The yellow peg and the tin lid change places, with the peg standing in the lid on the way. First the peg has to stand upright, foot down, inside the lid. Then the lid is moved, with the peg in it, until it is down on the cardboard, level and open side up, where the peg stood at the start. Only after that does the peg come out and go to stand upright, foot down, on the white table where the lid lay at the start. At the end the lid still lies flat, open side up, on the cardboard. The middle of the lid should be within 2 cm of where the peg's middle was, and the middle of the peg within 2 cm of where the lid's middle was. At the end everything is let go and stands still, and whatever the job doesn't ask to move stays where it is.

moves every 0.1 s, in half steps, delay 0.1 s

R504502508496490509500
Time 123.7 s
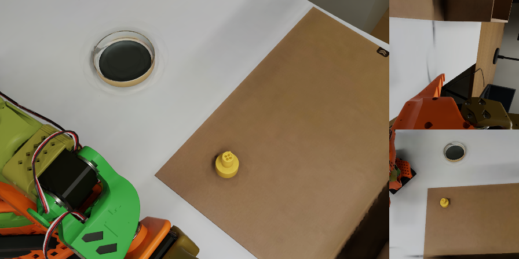C563 R505613263567556452454583533115

R507502515493480517500
R513502527486464527488
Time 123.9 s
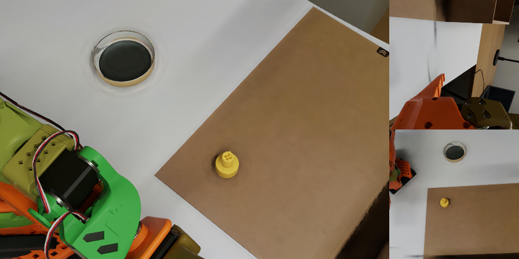C563 R507614265568559456446580525114

R517502534481452533488
R516502539479446536482
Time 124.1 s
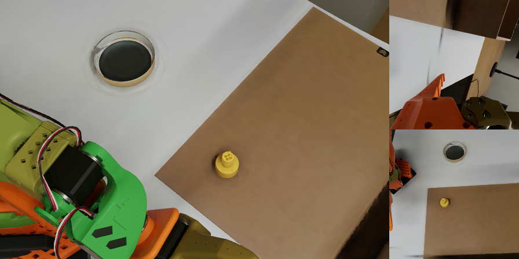C563 R508614268568563462436576512105

R514504539479444536489
R511504540477442535484
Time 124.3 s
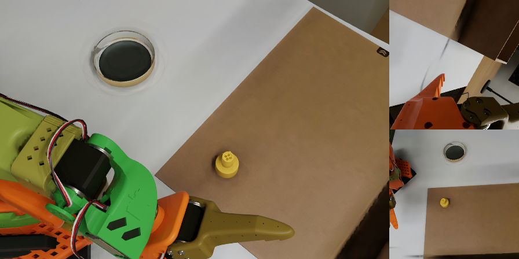C563 R510614273567569471427567491096

R510504541477440533489
R507502542478440531485
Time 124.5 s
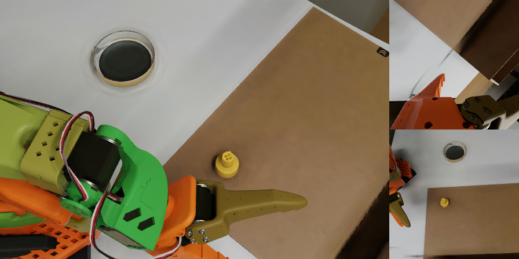C563 R511615278563575481424554463085

R505504541479440529490
R505504541479438526485
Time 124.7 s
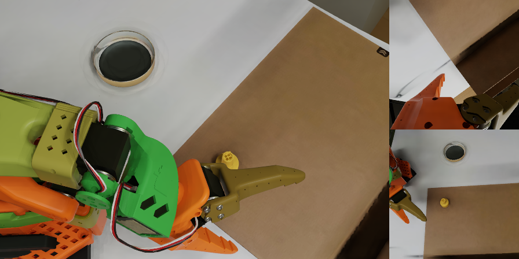C563 R512615282560579486428545447079

R502504541479438526489
R498502540480436525485
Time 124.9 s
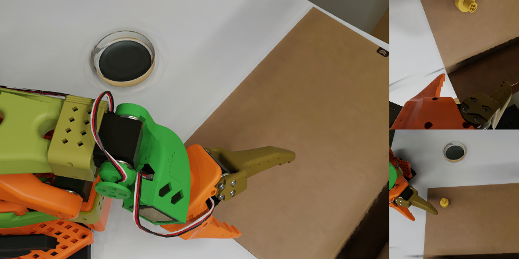C563 R512616286554584493439534429070

R496502539478436524490
R496504539479436522485
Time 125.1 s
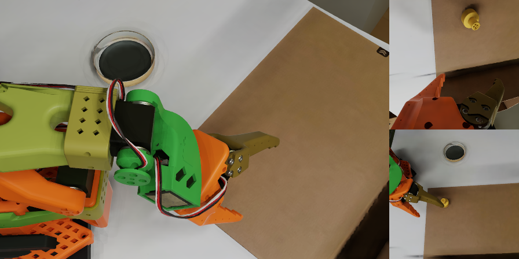C563 R511616291548588498456523413062

R495504538480434520490
R492506536482436519486
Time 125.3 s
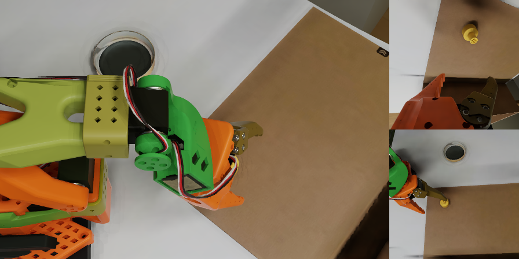C563 R511617296540592503483511402052

R492510536482436519491
R492514529486448517489
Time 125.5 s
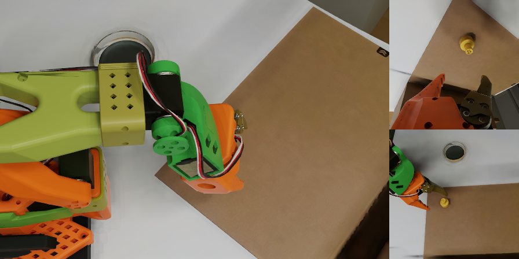C563 R510619300533594506505504400044

R493516524488456513493
R495520514491470509494
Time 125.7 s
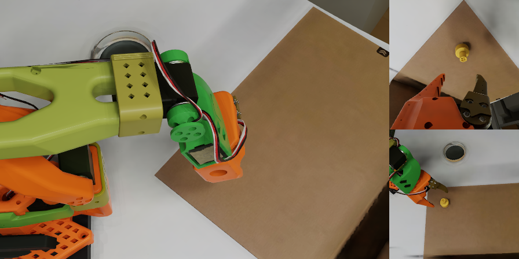C563 R509620302528596506517502401040

R498522506497484505500
R500512503498494503500
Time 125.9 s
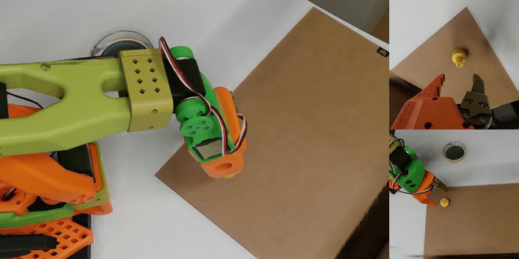C563 R508622303526596506523500403038

R497506500
hold
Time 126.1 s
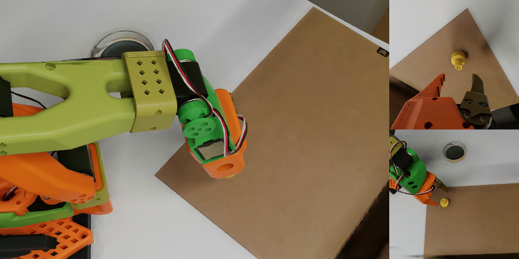C563 R508623303526596506523500403038

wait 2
R502516501499498502500
R503534507499494502500
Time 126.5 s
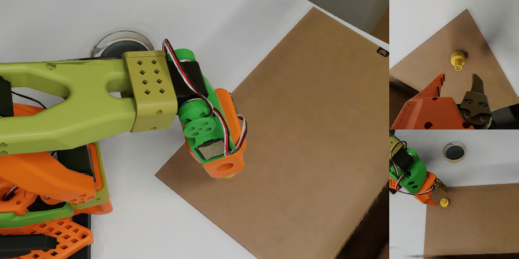C563 R509624303526596507524500403038

R499542504
R497542500
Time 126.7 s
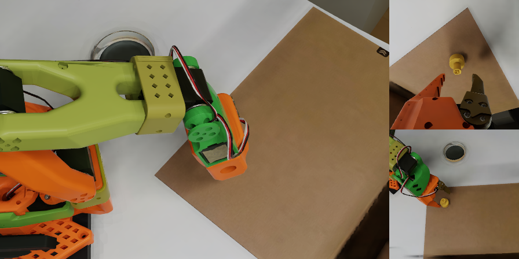C563 R509628304526596507526500403038

R496532499
R496522499
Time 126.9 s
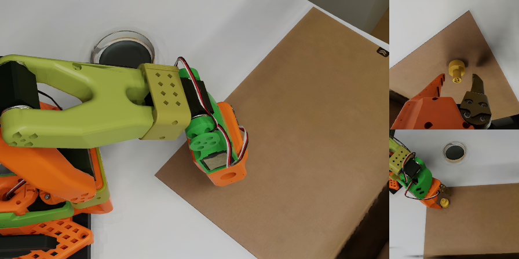C563 R509631304525596507526500403038

R498512503500498500488
R497506505500496500488
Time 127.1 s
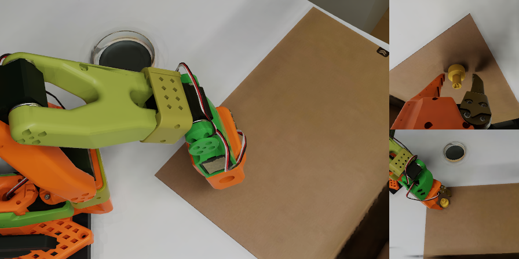C563 R509633305526596507527500404031

R498502503500496500466
R500502500499498502472
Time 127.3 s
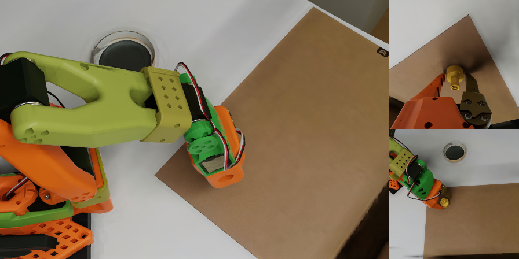C563 R509633305526596508527500404023

R500502500499500502477
R498502499499500502477
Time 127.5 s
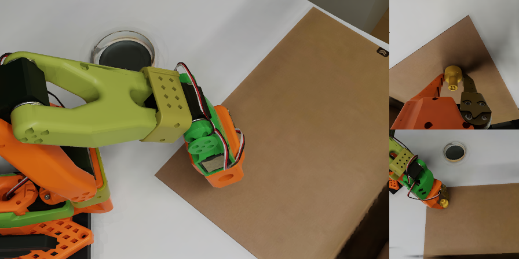C563 R509633305526596508528500404023

R498502499499500502477
R500486500
